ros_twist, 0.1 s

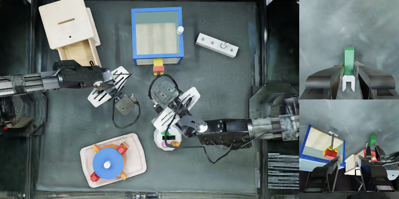R 46 -38 155, 47 45 -76, -68 74 1, 33. L 68 118 35, -13 -12 -98, -70 71 1, 15. Camera 0 -2 870, 5 0 -100, 1 -100 0

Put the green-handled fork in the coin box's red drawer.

right_twist: {linear: {x: 0.000, y: 0.000, z: 0.000}, angular: {x: 0.00, y: 0.00, z: 0.00}}
right_gripper: {position: 0.034}
left_twist: {linear: {x: 0.006, y: 0.055, z: 0.222}, angular: {x: 0.00, y: 0.00, z: 0.10}}
left_gripper: {position: 0.000}
